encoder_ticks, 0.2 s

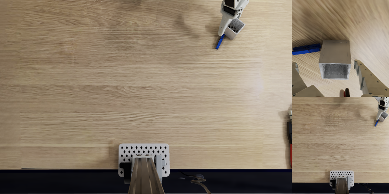R joints -58 23 -4 52 -95, 151 234 42, 17 27 -95, -77 63 5, 66. Camera 492 -1 777, -16 1 -99, -3 100 1
1385,2309,2007,2635,967,66

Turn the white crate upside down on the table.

1387,2337,1994,2605,974,66
